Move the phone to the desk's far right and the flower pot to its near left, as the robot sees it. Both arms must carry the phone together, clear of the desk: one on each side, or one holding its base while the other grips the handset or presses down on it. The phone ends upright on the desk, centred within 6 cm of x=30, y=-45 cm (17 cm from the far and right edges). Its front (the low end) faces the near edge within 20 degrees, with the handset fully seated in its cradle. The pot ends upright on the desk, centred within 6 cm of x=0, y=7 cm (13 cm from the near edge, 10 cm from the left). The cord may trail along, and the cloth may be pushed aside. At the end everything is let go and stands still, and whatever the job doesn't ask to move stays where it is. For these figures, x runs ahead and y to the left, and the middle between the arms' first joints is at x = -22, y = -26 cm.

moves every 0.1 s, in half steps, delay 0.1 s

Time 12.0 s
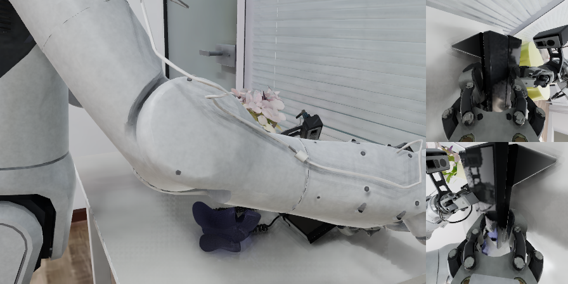C517 R559584420491548587553576464045e492529346 L561579433585533458492431428053e433532468

R501502498500500500506 L502496499498500499511
hold
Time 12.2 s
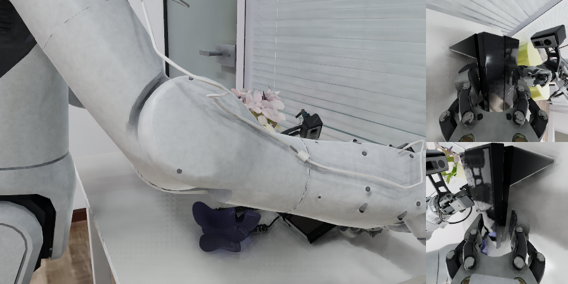C517 R559584420491548587553576463053e492529346 L561579433585533458491431428064e433532468

hold
hold
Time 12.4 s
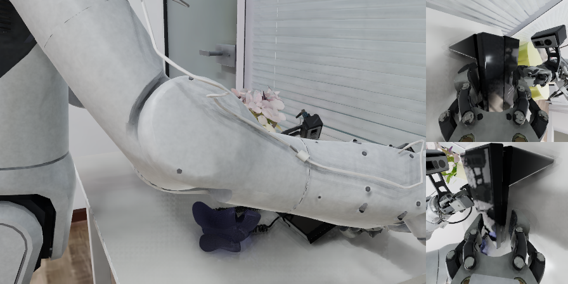C517 R559584420491548587553576464053e492529346 L561579433585533458491431428064e433532468

hold
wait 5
R502494486 L489494509
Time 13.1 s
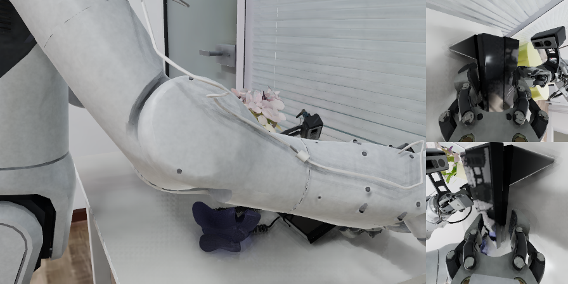C517 R559584420491548587553576464053e492529346 L561579433585533458492430429064e433532468

R507488471 L478490518
R513478450500500500510 L461488532502500501507
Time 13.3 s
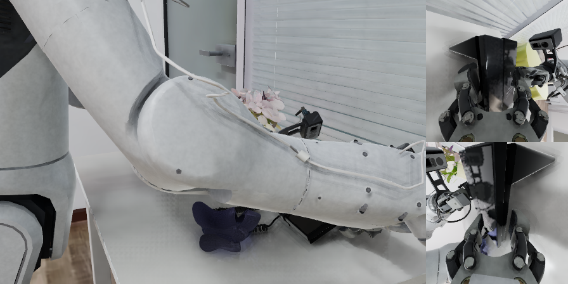C517 R559583417491548587553577464053e492528345 L560576434585532458491430429064e430533468

R517472438500500500510 L450488541502500501507
R516462434499502498514e505478443 L429484549496494499505
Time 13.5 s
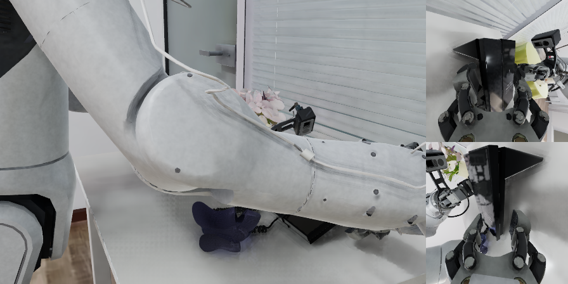C517 R560581413490547588553577464058e493527343 L557574437585531458490431429069e426535470

R513454435499502498508e501474434 L410490556492488500500
R504464445496498499509 L393496557487484500500
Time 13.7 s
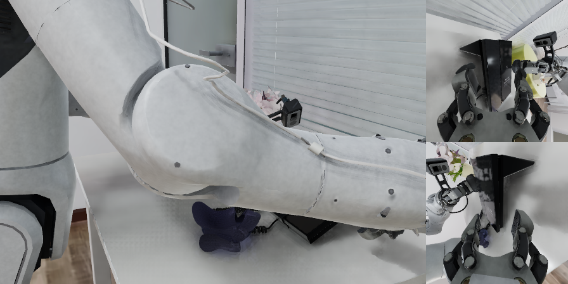C517 R562576407492547588553577464066e493525337 L550571442587529460491429430071e417537471

R500470458498500501505 L386496557486482498500e370512507
R500482479 L387500564484478497496e372502501
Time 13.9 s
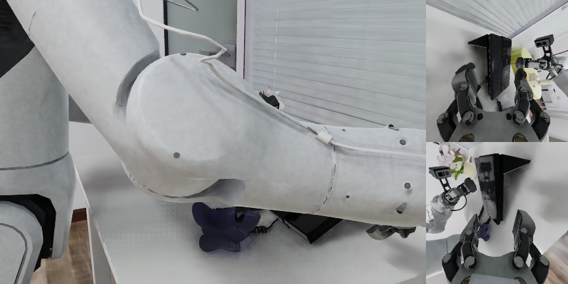C517 R562572401491547588553577464073e493523332 L538568449590524465495425435071e402539471

R501494490e506480475 L391504569482476499500
Re509478478 L401504579478474496500
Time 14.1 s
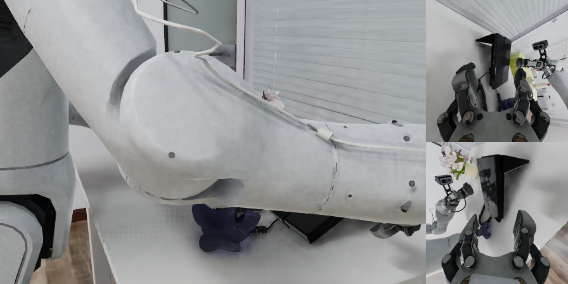C517 R562571401492547588552577464073e493522330 L528567456594520471498420440069e391539471

R500502494 L408506589478472496500
L414512597476470497500
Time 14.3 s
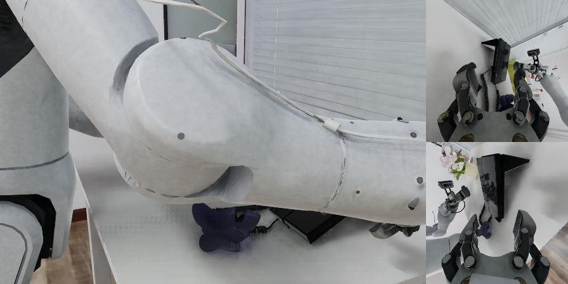C517 R562572400491548587553577463073e493521329 L521566463596515477500416445068e384538469

R502496501 L422512600476470497500
Re508484488 L427514603476468497500
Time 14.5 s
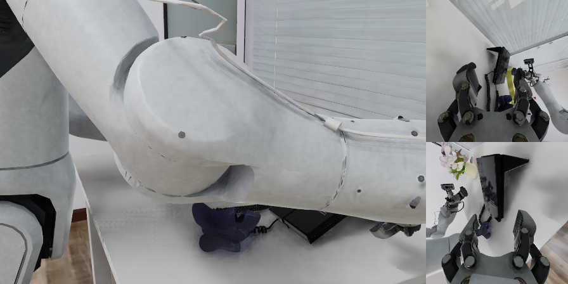C517 R562571400491548587553577463073e493520328 L514566473598511486503411454068e377536468

Re508482486 L430512606476468495500
R500504494 L439514598476470495500
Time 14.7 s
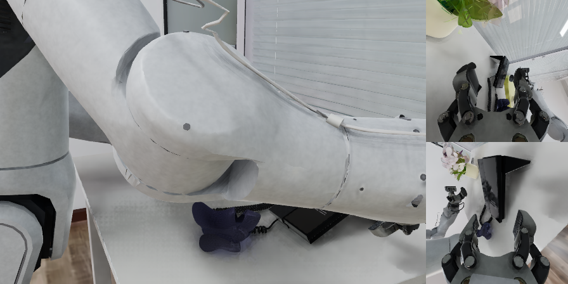C517 R562571400491548587553577463073e494519327 L506565487600506500506406466068e371534466

L445514590478472496500
L455514572482478499500
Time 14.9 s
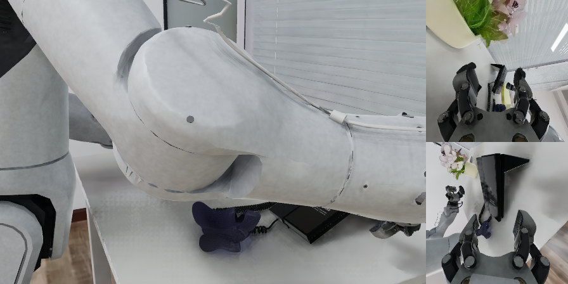C517 R562571400491548587553576463073e494519327 L501565496599503510506404474068e369533464

L464514558485484500500
Re507486490 L481512530494492500500
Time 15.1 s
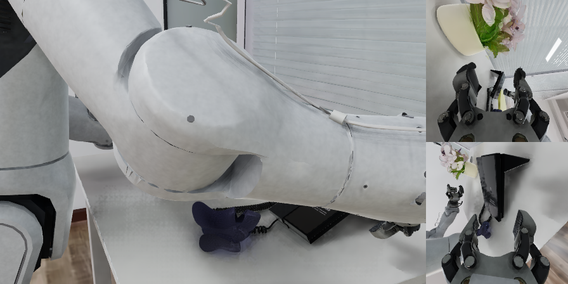C517 R562571400491548587553577463073e494518327 L497566503599503516506402480068e368532463

Re507486492 L490512505
L495510496
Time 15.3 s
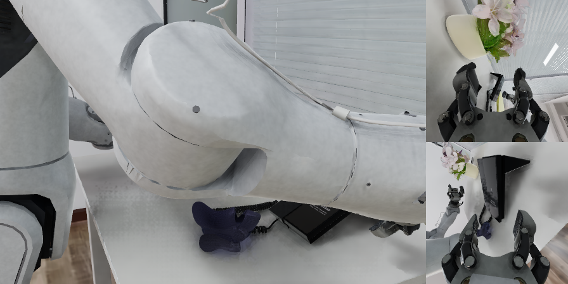C517 R562571400491548587553577463073e495518326 L497566504598502518506402481068e368532463

L495508496
L495508496
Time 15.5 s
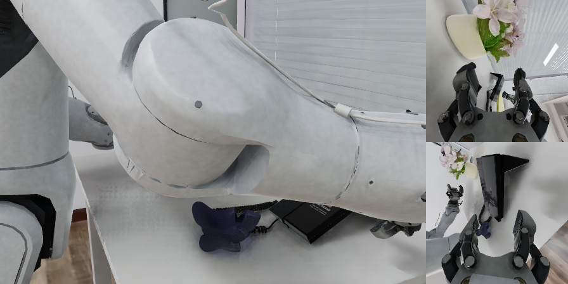C517 R562571400491548587553576463073e495517326 L497566504598502518506402481068e368532463

L497508497
L499506498
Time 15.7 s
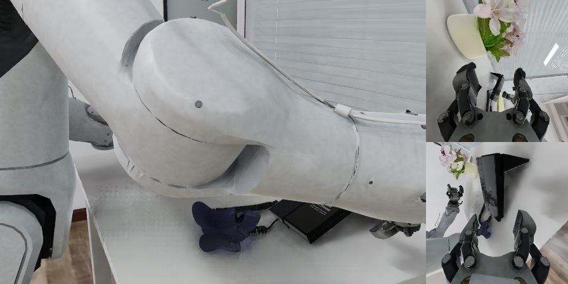C517 R562572400491548587553577463073e495517326 L496566504598503518506402481068e368532463

L499504498
L498504499
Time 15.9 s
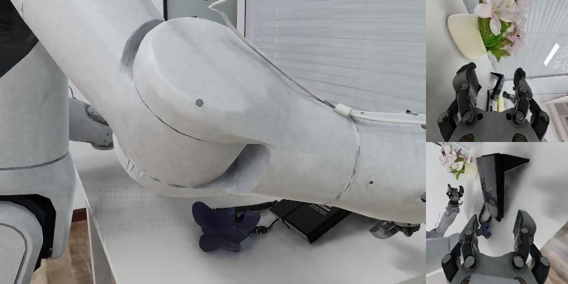C517 R562572400491548587553577463073e495517326 L496567504598503518507402481068e368532463

hold
hold
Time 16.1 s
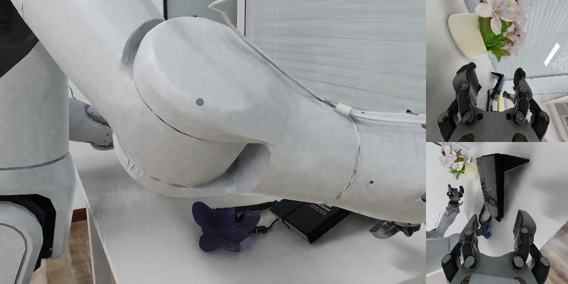C517 R562571400491548587553577463073e495517326 L496567504598503517507402481068e368532463

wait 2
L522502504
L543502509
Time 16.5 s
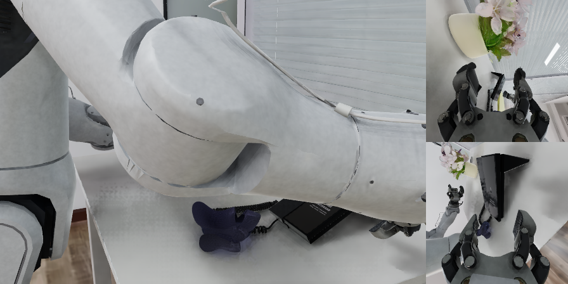C517 R562571400491548587553577463073e495517326 L497568504598504517508402481068e369533464

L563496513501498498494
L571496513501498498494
